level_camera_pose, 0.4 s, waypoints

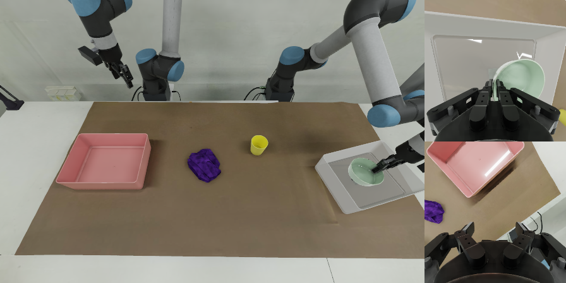R -362 497 636, -1 100 1, -77 -1 64, 85. L 679 696 337, -22 97 -6, -94 -23 -24, 8. Camera 798, 0 83 56, 100 0 0
R409624409499600501423499564085 L670674334478597494406477476008

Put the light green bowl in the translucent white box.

L670690334478597494406477476000
